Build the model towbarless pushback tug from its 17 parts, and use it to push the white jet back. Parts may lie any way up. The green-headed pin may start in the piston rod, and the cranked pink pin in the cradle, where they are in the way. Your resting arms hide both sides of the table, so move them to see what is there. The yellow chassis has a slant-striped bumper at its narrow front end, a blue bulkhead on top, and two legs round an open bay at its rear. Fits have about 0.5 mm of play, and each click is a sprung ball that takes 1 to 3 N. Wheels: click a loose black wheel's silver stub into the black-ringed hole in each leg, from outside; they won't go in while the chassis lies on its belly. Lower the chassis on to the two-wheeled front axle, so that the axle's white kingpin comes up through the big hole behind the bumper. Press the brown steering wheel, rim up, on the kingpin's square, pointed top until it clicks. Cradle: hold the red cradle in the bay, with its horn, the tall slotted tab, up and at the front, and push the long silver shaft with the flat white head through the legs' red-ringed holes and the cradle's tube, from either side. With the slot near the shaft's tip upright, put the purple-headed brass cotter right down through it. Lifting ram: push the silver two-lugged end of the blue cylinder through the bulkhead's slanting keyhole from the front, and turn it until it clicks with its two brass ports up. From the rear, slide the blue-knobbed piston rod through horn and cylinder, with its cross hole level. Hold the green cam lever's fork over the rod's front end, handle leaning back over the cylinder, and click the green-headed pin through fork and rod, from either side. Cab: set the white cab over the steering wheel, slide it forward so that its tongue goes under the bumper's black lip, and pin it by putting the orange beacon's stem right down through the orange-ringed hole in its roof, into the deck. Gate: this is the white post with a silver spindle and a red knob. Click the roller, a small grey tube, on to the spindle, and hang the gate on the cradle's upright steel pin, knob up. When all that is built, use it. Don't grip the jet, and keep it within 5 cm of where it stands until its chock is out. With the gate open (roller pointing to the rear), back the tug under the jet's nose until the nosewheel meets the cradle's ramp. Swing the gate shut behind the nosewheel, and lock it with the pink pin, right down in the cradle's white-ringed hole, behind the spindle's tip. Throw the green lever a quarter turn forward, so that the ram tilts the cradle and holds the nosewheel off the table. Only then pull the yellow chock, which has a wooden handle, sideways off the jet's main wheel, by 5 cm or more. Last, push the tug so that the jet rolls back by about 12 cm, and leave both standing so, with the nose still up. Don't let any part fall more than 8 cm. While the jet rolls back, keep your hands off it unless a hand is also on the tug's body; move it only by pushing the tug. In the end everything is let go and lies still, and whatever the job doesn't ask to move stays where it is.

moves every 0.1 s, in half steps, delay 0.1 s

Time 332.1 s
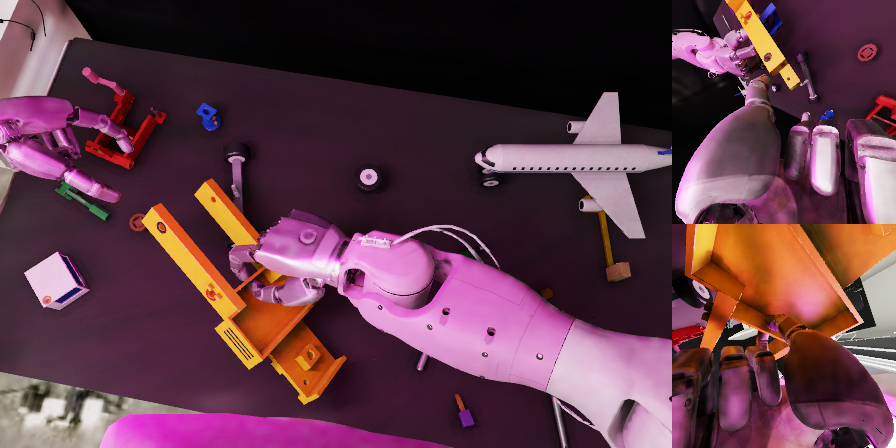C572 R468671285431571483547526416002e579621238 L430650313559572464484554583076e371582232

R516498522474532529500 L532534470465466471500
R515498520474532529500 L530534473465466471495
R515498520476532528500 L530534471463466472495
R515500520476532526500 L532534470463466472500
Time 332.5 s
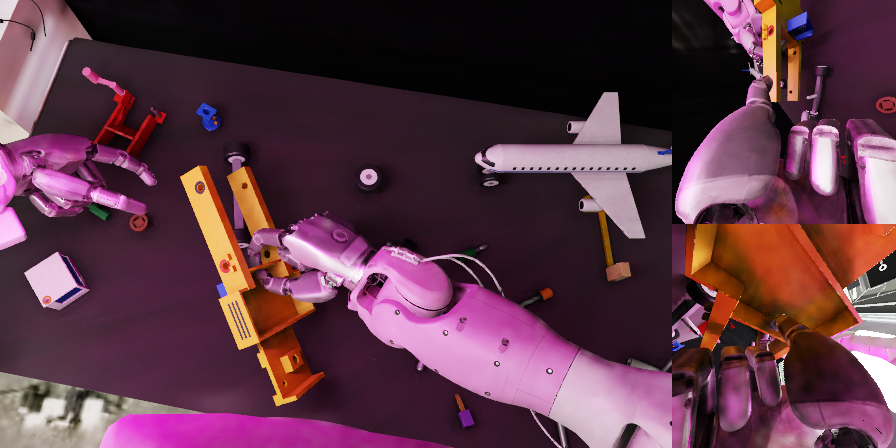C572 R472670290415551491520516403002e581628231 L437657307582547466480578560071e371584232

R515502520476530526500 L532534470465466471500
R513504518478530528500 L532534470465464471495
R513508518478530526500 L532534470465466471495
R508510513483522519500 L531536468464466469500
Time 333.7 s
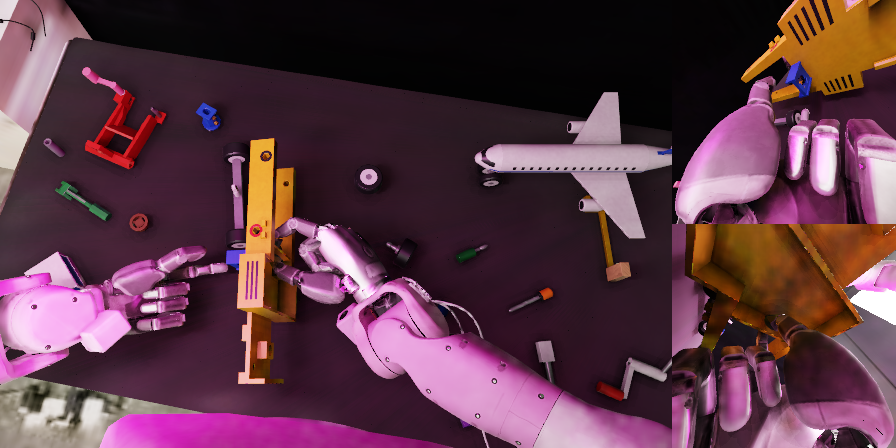C572 R476673295404528509489495401002e579636222 L455676291594482528522597489066e374593235

L503502495
hold
hold
hold
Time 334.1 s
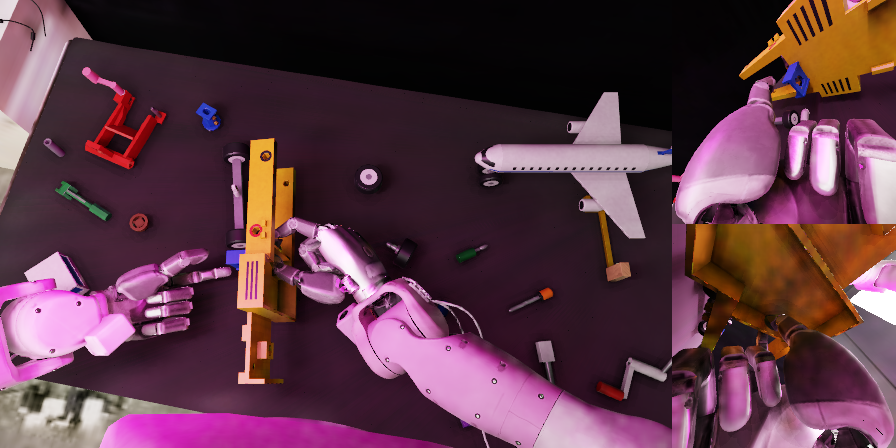C572 R476673295404528510489495401002e579636222 L456676291594482528522597488066e374594236

L512500502
L523498504502500498500
L534494509501500496494
L540494511502500498494
L532496509502500500494
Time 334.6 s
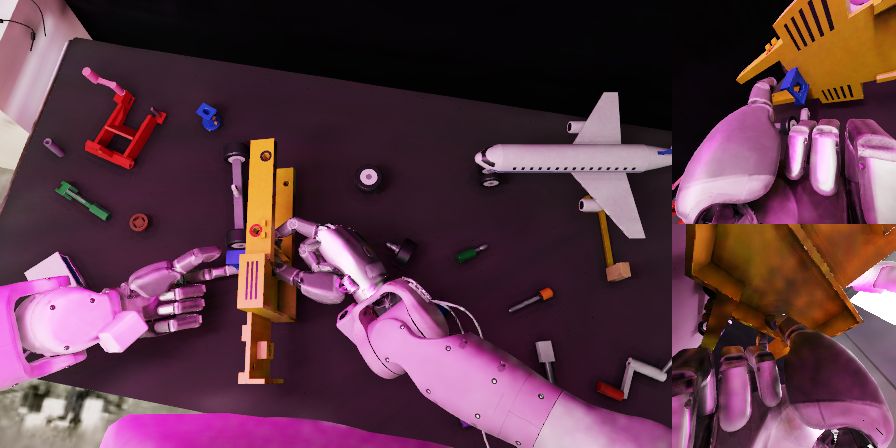C572 R476673295404528510489495401002e579636222 L462676292594481527523597489059e376595238

L519498507
L509498505500500500487
L503500504500500500489
L500500502500500500460
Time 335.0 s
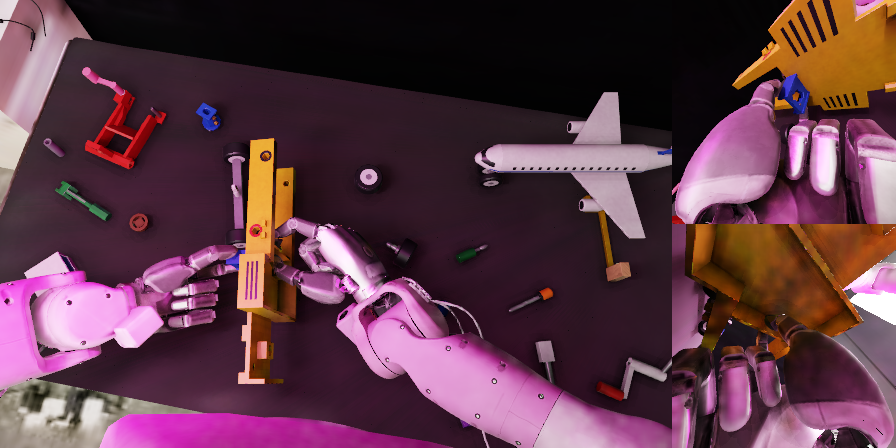C572 R476672295404528509489495401002e579636222 L465675293594481527523597489043e377596240

L500498502500500498460
L500498500500500498461
L500498500500500500461
L500498500500500500461
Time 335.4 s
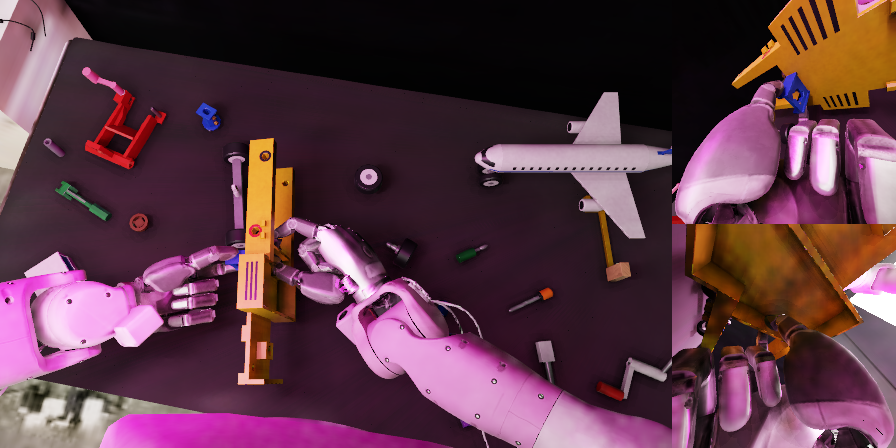C572 R476672295404528509489495401002e579636222 L464675293594481527523597489042e377596240

hold
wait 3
R500502500500500500528
R500502500500500500528
R500500498500500500517
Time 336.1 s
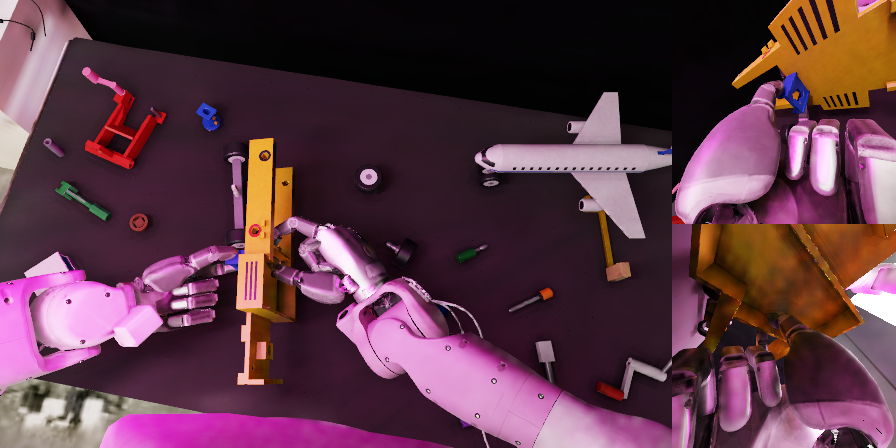C572 R476673295404528510489495401024e579636222 L465675293594480527523597489042e377596240

hold
hold
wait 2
R512496498
R526492498
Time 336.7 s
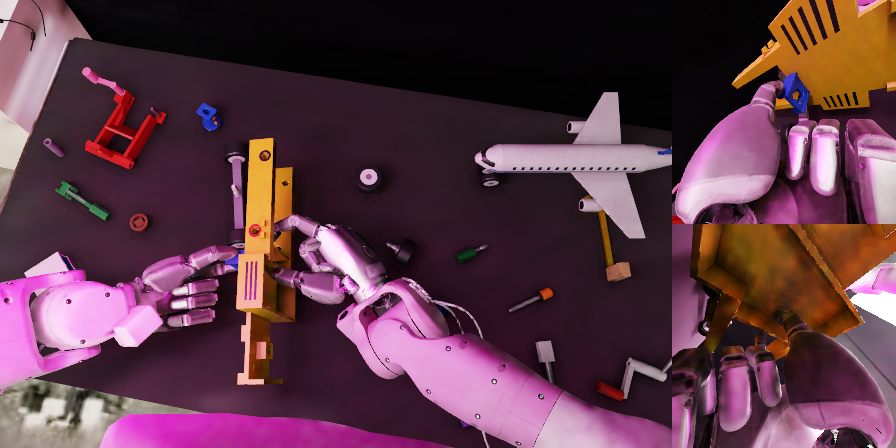C572 R477672295404528509489495401025e580636221 L465675293594481527523597489042e377596240

R544488499
R556484497
R546488498
R530492499
